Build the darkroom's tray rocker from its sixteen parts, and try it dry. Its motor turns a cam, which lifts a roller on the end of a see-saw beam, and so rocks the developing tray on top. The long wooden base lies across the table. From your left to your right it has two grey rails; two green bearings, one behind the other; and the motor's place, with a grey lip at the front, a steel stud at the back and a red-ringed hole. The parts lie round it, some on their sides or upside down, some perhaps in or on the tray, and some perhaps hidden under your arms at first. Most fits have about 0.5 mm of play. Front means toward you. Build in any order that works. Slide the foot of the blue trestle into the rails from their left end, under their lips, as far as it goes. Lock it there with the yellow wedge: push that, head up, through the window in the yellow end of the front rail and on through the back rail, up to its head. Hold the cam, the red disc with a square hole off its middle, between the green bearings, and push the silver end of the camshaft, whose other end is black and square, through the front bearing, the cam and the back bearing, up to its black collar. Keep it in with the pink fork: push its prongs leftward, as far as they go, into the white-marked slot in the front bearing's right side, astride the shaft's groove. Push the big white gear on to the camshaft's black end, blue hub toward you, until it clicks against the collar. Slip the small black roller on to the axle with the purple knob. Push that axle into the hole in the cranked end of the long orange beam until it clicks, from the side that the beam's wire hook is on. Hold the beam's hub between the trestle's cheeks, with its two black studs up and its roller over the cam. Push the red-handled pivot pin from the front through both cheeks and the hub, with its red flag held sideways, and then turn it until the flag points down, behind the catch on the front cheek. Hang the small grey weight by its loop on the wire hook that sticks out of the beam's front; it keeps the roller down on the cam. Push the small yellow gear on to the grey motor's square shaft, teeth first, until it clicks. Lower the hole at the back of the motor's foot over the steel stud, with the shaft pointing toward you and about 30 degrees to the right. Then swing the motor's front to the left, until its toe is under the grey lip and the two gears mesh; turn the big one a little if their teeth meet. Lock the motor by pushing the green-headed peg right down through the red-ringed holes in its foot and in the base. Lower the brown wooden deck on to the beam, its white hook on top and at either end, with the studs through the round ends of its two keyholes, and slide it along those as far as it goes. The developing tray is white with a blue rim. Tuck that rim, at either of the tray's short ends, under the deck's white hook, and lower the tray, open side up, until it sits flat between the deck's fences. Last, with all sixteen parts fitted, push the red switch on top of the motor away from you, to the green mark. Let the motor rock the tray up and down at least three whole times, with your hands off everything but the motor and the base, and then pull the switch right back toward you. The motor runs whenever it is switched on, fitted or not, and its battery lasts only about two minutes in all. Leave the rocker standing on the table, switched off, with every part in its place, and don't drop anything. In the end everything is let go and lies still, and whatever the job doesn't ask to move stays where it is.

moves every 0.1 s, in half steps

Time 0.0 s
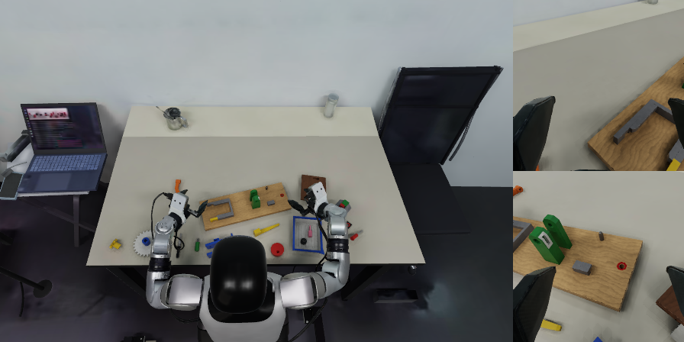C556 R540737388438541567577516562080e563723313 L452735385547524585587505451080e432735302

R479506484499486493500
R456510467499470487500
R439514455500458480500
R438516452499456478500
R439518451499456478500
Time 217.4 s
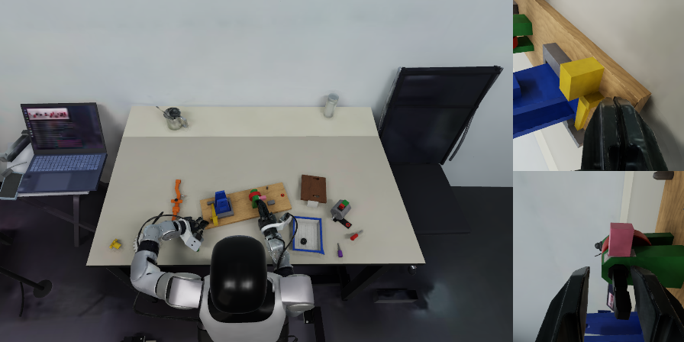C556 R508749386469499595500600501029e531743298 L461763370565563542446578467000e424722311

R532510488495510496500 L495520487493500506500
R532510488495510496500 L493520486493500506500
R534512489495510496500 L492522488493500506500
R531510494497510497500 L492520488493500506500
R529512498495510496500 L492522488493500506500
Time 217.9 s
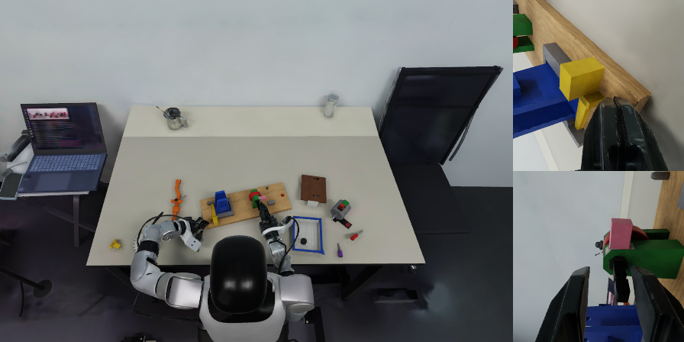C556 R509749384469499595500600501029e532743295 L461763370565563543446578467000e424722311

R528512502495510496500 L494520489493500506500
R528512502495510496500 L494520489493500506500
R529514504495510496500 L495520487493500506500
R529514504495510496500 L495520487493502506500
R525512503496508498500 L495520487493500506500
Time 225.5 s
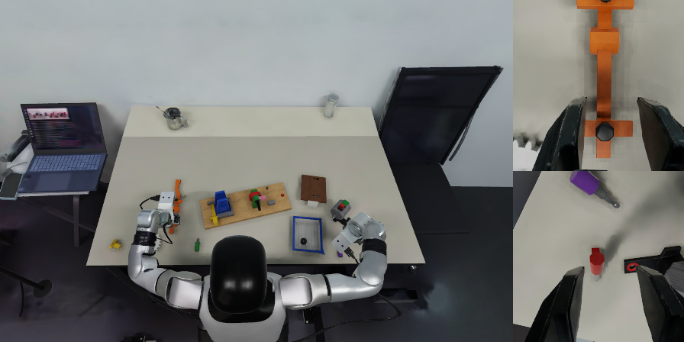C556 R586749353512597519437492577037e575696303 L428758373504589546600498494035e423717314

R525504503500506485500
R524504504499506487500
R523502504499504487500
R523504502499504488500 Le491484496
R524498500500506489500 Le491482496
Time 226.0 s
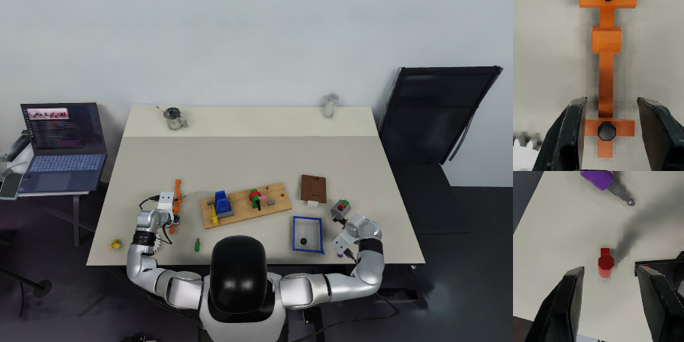C556 R589753352520597516437500577037e575698304 L427758373504589545600499494035e422716314

R518494504503506493500
R515490505504506495500 L504502502
R514490502503504497500
R514490502
R514490502
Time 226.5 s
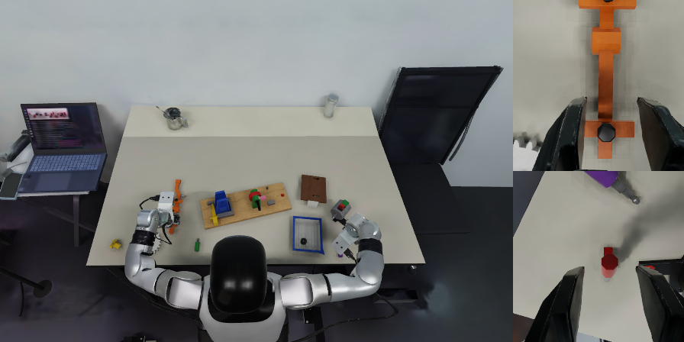C556 R590753352522596516437501578037e575698304 L428758373504589545600499494035e422715314

R512490503
R505492502
R504494502
hold
hold
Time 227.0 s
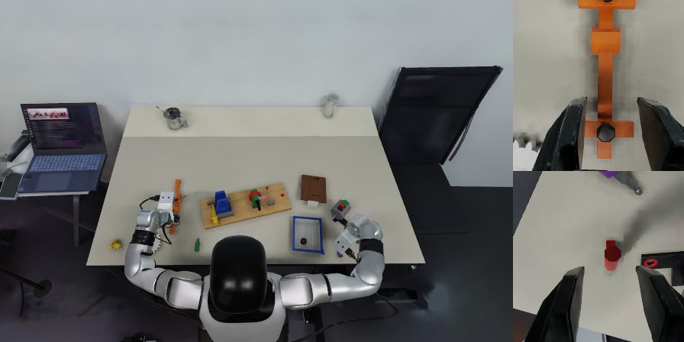C556 R591752353523596517438501579037e575698304 L428758373504589545600498494035e422715314

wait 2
R508514510501498498500 L498514510503498499500
R517526516503494497500 L495526515504498500500
R518530515502494496500 L494528519505498502500
R518530504 L495526515
R512528503 L497524512
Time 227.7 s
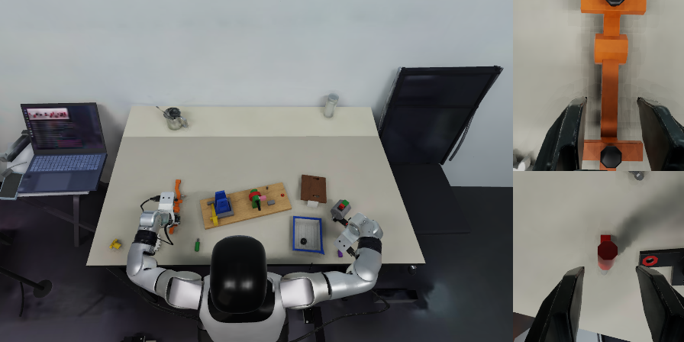C556 R593756356523595520436499577037e574701307 L427762376504588548600498495035e422716314

R509528500 L498520510
R507524499498498499500 L500518509502500501500
R504518500 L501514507
R502516501 L501514507
R500518500 L500516504
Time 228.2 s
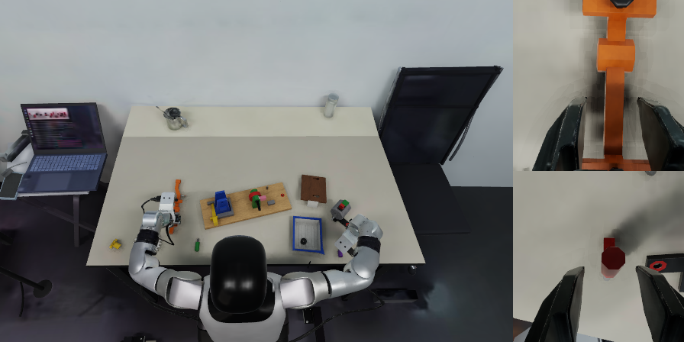C556 R595759357524595520436499577037e573703309 L427766378504587548600498496035e423717315

R502522501 L501516507
R500518500 L501512507
R499512497 L501510503
R499506497 L502506501
R496506498497498501463 L504504500499502502465
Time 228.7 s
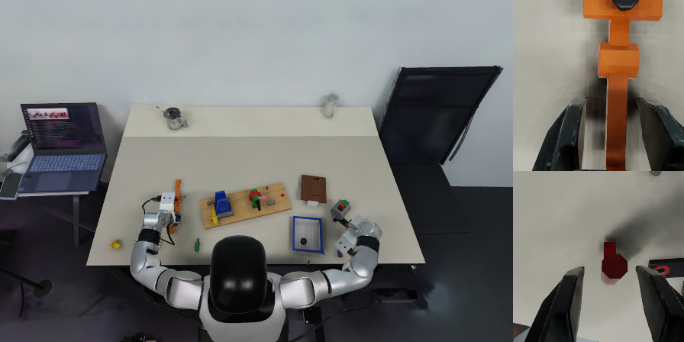C556 R596761357524595520436499577030e572704310 L426767379503587549600498496028e424717316

R496506498497498501463 L503504499499502502465
R496506498497498501476 L503506499499502502479
R496506498498498499487 L503504497499502502489
R496506498500498500487 L503504497500500500489
R496506498500500500487 L503504497498500499489
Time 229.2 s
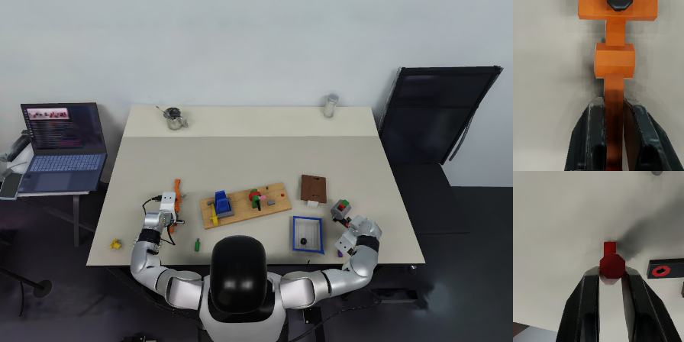C556 R596761357524595520435500576014e572704310 L426767379503587549600500496012e424718316

R499504497 L503504497
R499504497 L502504496
R498506495 L502504496
R497506497 L501504498
R497504497
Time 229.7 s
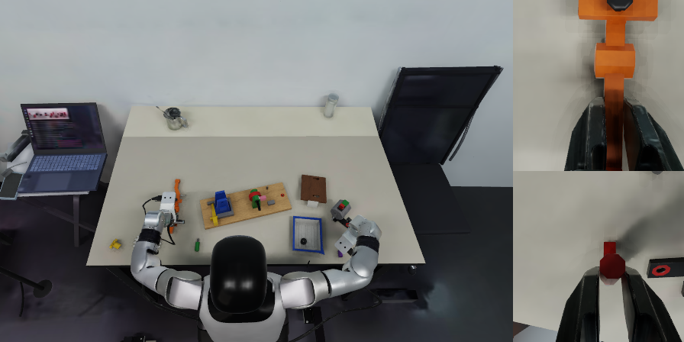C556 R596761357524595521436500577014e572704310 L427767379503587549600499496012e424718316

R497504497 L501504498
R497504497 L502504496
R499504497 L502502496
R499504497
R499504497
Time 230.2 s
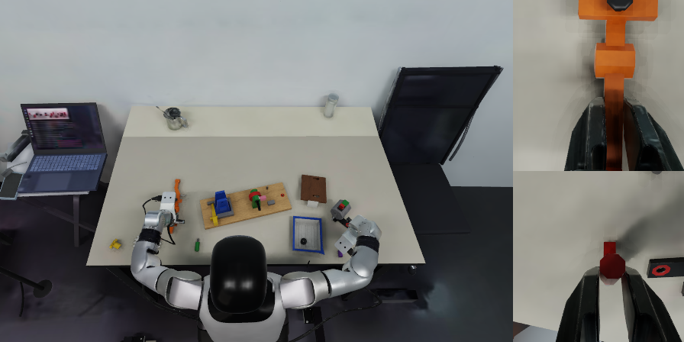C556 R596761357524595521436500577014e573703309 L427767379503587549600499496012e424717316

R497504497
R499504497
R499504497
R479470488500496504490 L509462495500508500490
R461434480504494511490 L517420492500516500490
R435424484514490517490 L526406501500524500490
R422426502523488521490 L528406517506526501490
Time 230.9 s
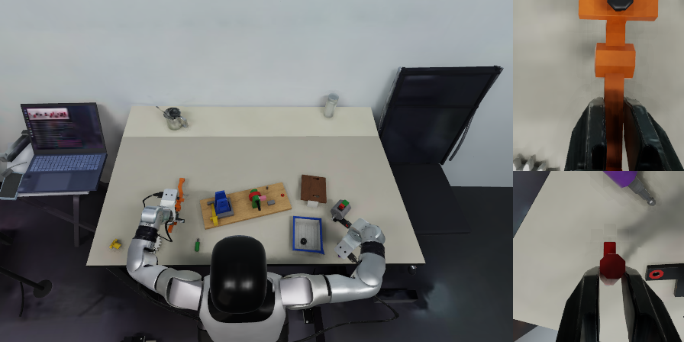C556 R591755350518596519434498575014e575697302 L430758377507589546599499485012e423713317

R416442506525488522490 L530426516504528500490
R413444513527488523490 L527438512504528502490
R411442517529488524490 L526442512505528504490
R403446524532484527490e442372526 L522444514505526504490
R408432539541484525490e436372530 L523446513505526504490
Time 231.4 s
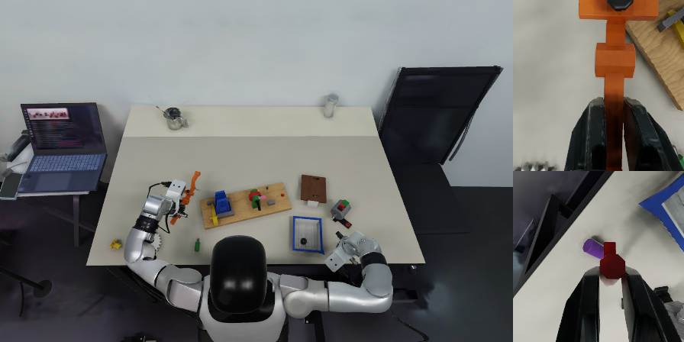C556 R576752339502597523434484573014e574684292 L438746378519589542593498464012e423705321

R403416564545478518490e426358552 L522448514505526504490
R385418569549476527490e435388537 L522452514505526504490
R384414577554476526490e442412526 L522456514505528504490
R387416574553476524490e453438512 L524458515505528502490
R392428565547476523490e466474493 L521458516507526503490
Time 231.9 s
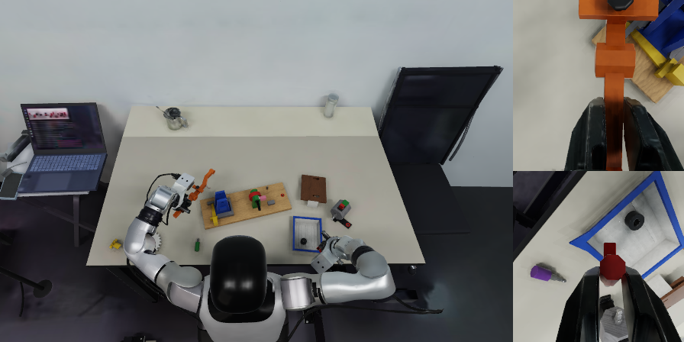C556 R556743343482590541430459559014e569668294 L445739379526590535583498444012e424698324

R398446546539480526490e479502478 L521462516505528502490
R421472510523488521490e482506481 L523462517507528503490
R428484498515492520490e482508485 L522464519508528501490
R427486502518490519490e486514492 L526470516506528501490
R423490505517488521490e494522499 L528470517506530501490
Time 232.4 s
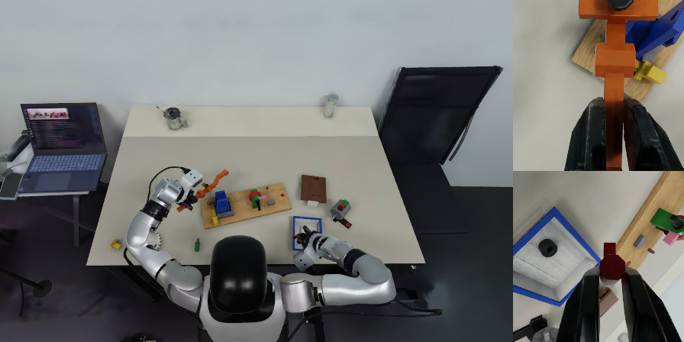C556 R537737346462576552435438543014e570670293 L452735380533590528569497427012e427694327

R427490506518488519490e497526503 L528472517508528501490
R425490510518490519490e502534510 L527474519508528501490
R424492512518490519490e509544519 L529476518508530501490
R427496511518490519490e511552525 L529476519508530501490
R433500512517490516490 L527480519508528501490
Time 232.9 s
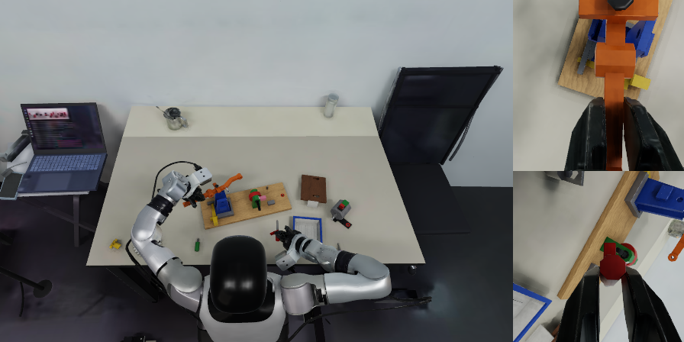C556 R519736349445562556443423529014e572680298 L459733380538590519551496414012e430692331

R431504513516490518490 L527484519506530501490
R432502515518490519490e518596539 L525484518508528501490
R431500522520490518490e514612537 L527488519508528501490
R432486539530492516490e507618543 L528490517508528501490
R427468555539488515490e495604559 L528492517508530501490
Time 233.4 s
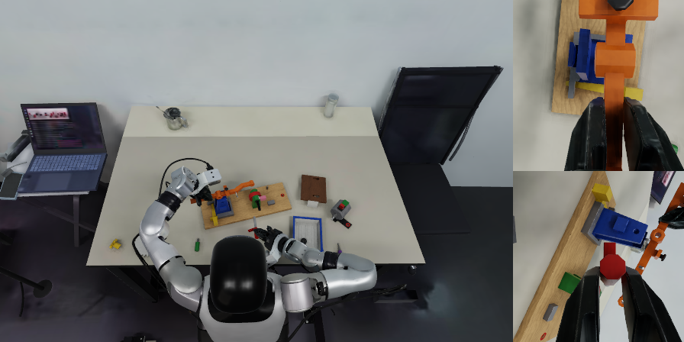C556 R501734353429542557455411510014e571695306 L466735381541591509532495405012e435693334

R437518524516492514490e491620549 L517486516509520500490
R433556512501498518490e487668529 L506482516509510500490
R407538526513496524490e474690534 L498478514509502500490
R404536533517498521490e472698533 L501480513509502500490
R395548543516502523490e463718538 L501478513509502500490
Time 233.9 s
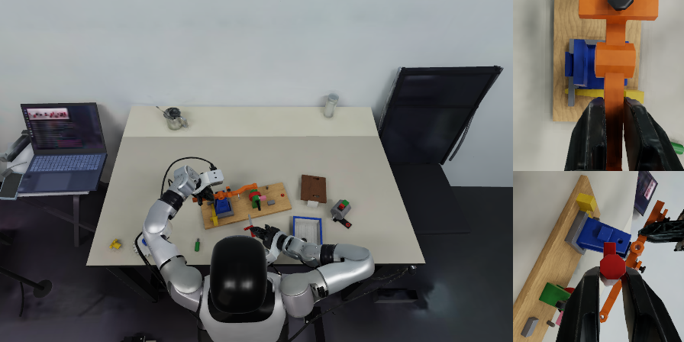C556 R499734352424539552459409507014e569691311 L467735382541591507526496404012e436693335

R382548552522500525490e454726543 L501478513509502500490
R374556555522502525490e446734548 L500484509507500499490
R379562555520504524490e447738544 L500492504
R379562555520506524490e447738544 L501494503
R379562555520506524490e446738546 L499496502
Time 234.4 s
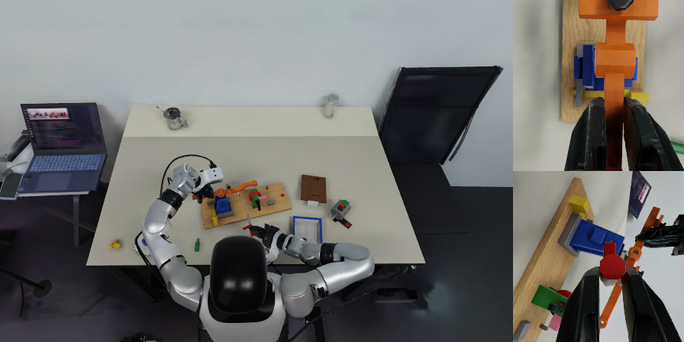C556 R499733352422537550460408505014e569690311 L467733383542590510526499403012e436692335

R379562555520506524490e446738546
R379564555518506523490e446740546
R379564555518506523490e446740546
R377564554518506523490e446740546
R378566552518506523490e446740546
R378566552518506523490e446740546
R378566552518506523490e446740546 Le500490500
R378566552518506523490e446740546 Le500488500
R378566552518504523490e446740546 L502504496
R378566552518506523490e446740546 L502506496
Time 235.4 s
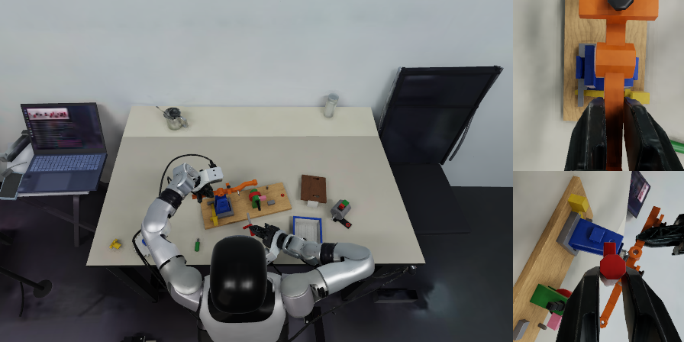C556 R499732352422537551460408505014e569690311 L467733383541590511526499403012e436691335

R500500500500500500490 L500500500
hold
hold
hold
hold
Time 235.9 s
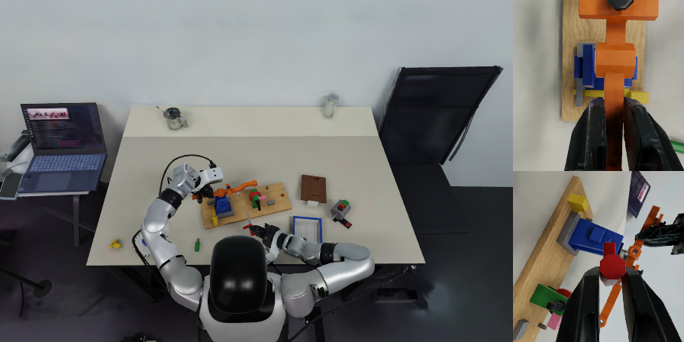C556 R499732352422537551460408505014e569689311 L467733383541590510526499403012e436691335

hold
hold
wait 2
R524484491504504491490
R547466484507506479490 L502500501
R557458475510506474490
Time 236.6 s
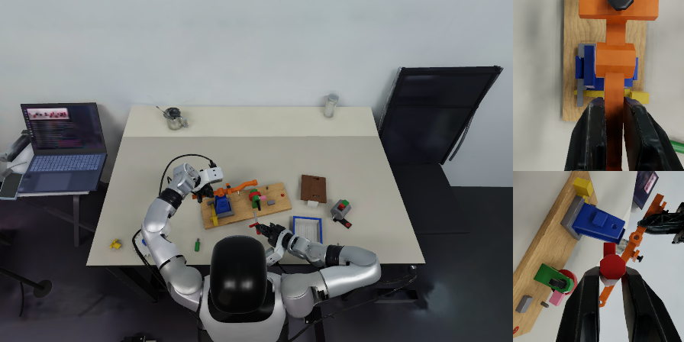C556 R505728352428540556453412503014e571685305 L467733383541590510526499403012e436691335

R554460472509506475490
R560466474506508476490
R563466478506508476490
R562468480505510478490
R564468480503512479490
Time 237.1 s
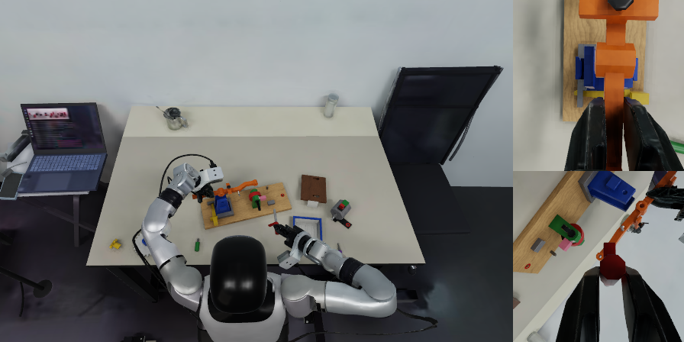C556 R520718348441547565438422500014e571674286 L467733383542590510526499403012e436691335

R567468482503514479490
R545482487501510487490e486500443
R545484487500510491490e486508448
R559482485500516491490
R581478482497524488490
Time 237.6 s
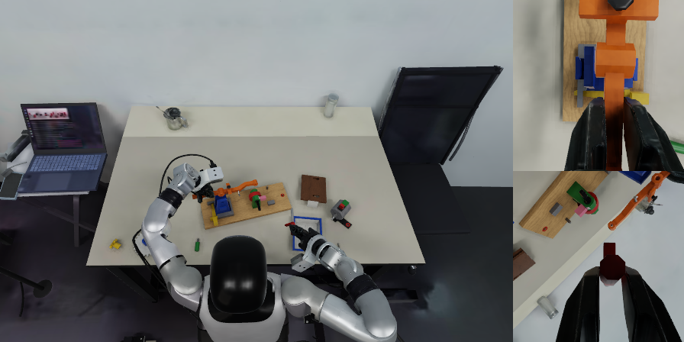C556 R530712345451549572431428502014e567673271 L467733383542590510526499403012e436691335

R551484488499514493490
R550482487500514496490
R562480484502520495490
R582472480503526493490e470514454
R552484486502516496490e486516474
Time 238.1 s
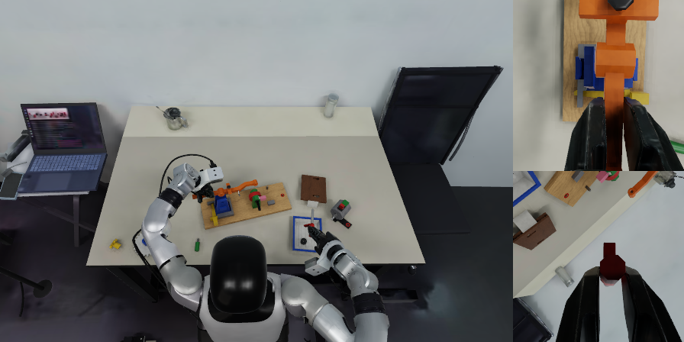C556 R543706341465549580427433509014e560673261 L467733383542590510526499403012e436691335

R557494482499520502490
R569502474498528505490
R574502472499530506490
R553528480499528517490
R535554485498528528490
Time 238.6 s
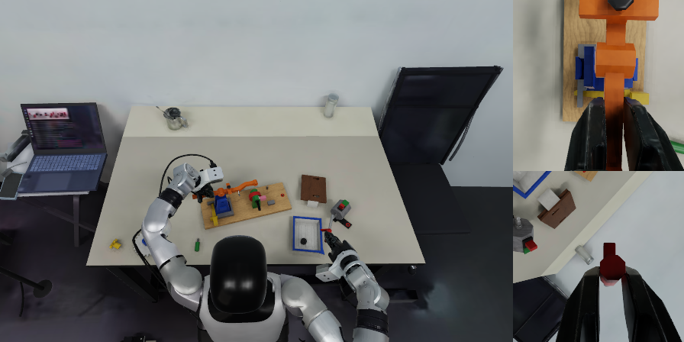C556 R556706336478545587433428520014e556678255 L467733383542590510526499403012e436691335

R503570499496520533490
R475576511492510532490e523550504
R459576519491504529490e529552513
R452570520491500525490
R445568519488496521490
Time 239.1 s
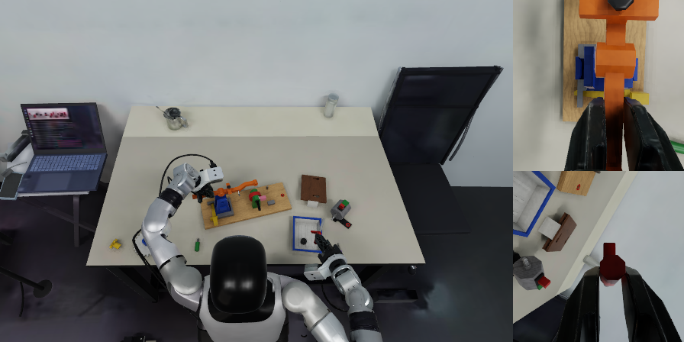C556 R549718341473538588451416521014e561689256 L467733383542590510526499403012e436691335

R439562523491492520490
R461546513492496514490
R460544511491496511490e519536526
R448544514491492511490e522546534
R429548521493486515490
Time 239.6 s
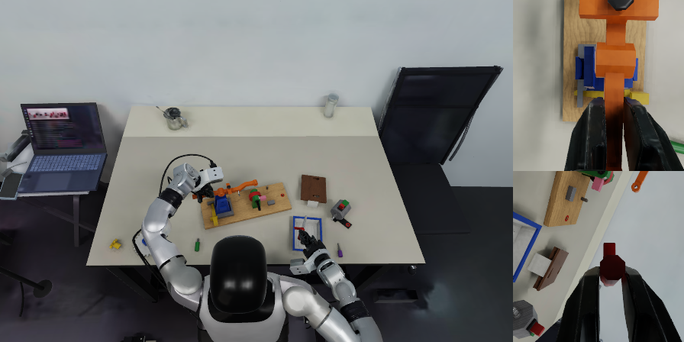C556 R539724346464534587458411518014e567698263 L467733383542590510526499403012e436691335

R452544509489492510490
R453542507490492508490
R440540510491488509490
R424538518495482511490
R450540504490488507490
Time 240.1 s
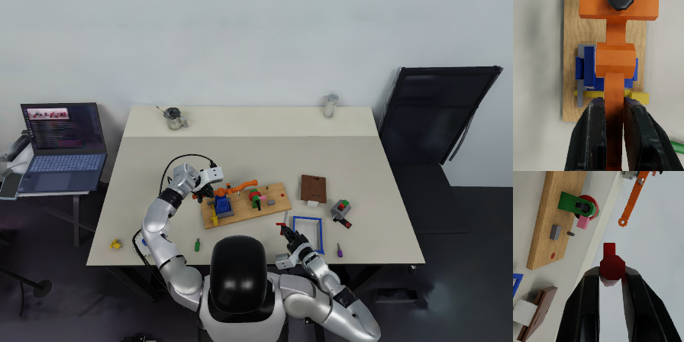C556 R524729352452529582466407513014e570710275 L467733383542590510526499403012e436691335

R451544502488488503490
R440538506491484505490e485560537
R422534513495480506490e476574548
R445538499492484503490
R444538497494482499490
